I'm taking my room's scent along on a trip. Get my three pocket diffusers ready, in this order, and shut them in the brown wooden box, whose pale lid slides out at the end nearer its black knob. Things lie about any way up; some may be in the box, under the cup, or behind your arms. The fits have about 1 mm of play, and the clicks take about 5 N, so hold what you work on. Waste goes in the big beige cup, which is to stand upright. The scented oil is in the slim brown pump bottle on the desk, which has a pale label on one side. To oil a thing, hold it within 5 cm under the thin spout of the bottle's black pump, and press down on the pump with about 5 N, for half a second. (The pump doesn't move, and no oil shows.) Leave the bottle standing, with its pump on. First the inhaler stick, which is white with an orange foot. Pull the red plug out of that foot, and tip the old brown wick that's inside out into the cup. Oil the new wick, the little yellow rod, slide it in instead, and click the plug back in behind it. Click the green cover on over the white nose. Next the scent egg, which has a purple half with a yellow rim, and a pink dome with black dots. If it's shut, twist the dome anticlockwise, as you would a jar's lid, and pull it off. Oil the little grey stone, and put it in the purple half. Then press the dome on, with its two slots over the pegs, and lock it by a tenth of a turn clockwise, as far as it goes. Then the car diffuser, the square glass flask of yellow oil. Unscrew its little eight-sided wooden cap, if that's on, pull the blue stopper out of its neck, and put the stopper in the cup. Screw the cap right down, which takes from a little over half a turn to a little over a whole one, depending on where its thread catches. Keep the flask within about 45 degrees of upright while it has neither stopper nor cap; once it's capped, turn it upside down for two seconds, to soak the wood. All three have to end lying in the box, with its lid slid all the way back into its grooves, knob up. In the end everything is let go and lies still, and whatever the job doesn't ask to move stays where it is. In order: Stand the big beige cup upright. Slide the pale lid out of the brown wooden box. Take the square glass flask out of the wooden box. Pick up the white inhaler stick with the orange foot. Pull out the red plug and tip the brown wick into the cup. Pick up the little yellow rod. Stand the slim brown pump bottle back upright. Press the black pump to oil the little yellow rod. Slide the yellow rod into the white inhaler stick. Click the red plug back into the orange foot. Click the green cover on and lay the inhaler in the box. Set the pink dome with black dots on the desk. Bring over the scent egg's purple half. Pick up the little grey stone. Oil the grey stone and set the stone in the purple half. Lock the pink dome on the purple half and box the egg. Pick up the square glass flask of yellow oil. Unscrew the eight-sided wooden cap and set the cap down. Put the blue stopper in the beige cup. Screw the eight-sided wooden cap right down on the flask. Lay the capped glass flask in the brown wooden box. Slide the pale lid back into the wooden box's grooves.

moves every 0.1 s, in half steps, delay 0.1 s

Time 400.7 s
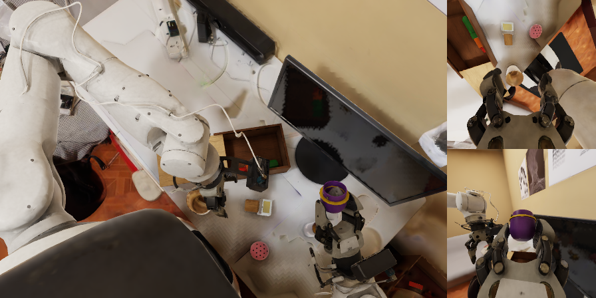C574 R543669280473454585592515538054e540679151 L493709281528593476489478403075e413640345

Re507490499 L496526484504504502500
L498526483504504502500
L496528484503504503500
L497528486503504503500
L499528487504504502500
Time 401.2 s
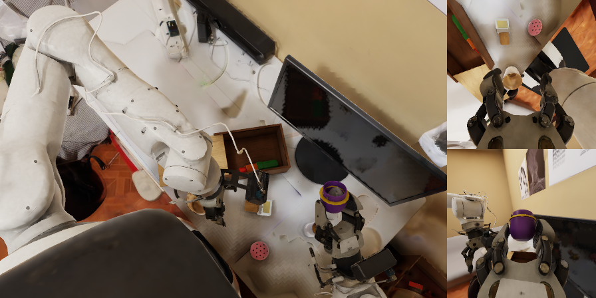C574 R543669280473454585592515538054e541678151 L493716277526594478484481403075e419643344

L499520490
L502518487501504501500
L506522486504504502500
L506526483504504502500
L505526485504506502500
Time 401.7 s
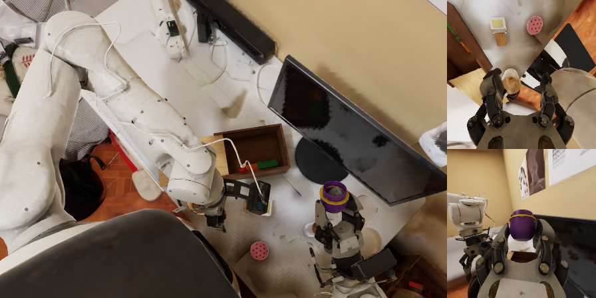C574 R543669280473454585592515538054e541678151 L493721274524595480481484403075e424645343

L506526486504506502500
L507524485e526524489
L507524485504504502500e523524489
L509522483504504502500
L513520482504504502500
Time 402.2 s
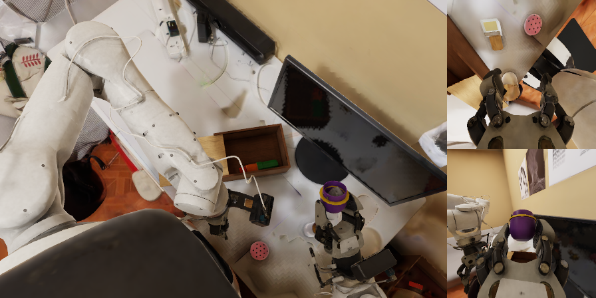C574 R543669280473454585592515538054e541678151 L495727270522596482477487404075e430649341

L513522485504504502500
L514522486504504502500
L514522486504504502500
L515522483504504502500
L513522485504504502500
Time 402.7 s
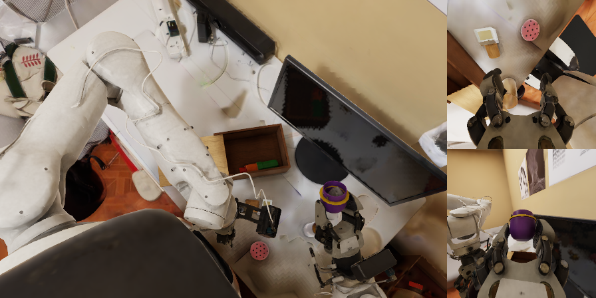C574 R543669280473454585592515538054e541678151 L499731266521596484473490404075e439652338

L507514490
L510514490503504503500
L516516488503504503500
L520518486504504502500
L517518486504504502500
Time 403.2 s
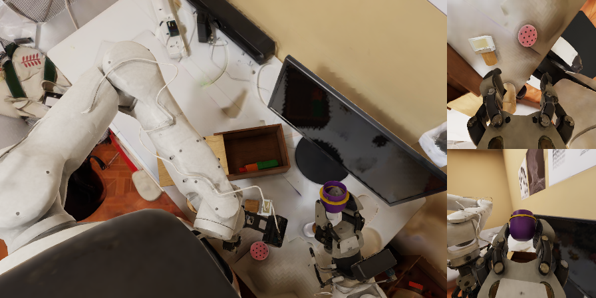C574 R543669280473454585592515538054e541678151 L502735262520597486470492405075e445654334

Re507492499 L517518486504504502500e523520478
Re507490499 L517518486504504502500e522520479
L517518483504504502500
L517514486
L514514489503504500500
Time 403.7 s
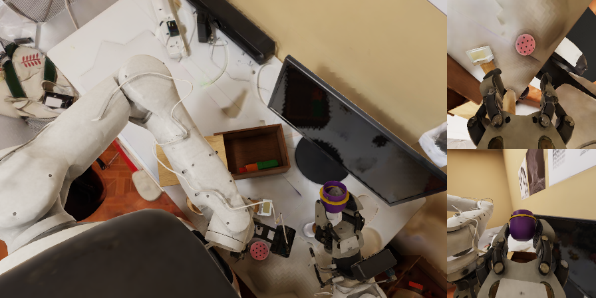C574 R543669280473454585592515538054e542677151 L506740259518598489467496406075e452658329

L513514490501504501500
L512514489503504503500
L510512490
L509510492503502500500
L509510495
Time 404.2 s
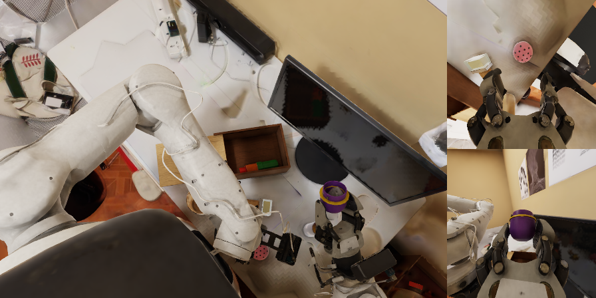C574 R543669280473454585592515538054e542677151 L510743255517598491464497407075e457659325

L509510495503502500500
L507508496
L506508494
L506508497501502501500
L504508496
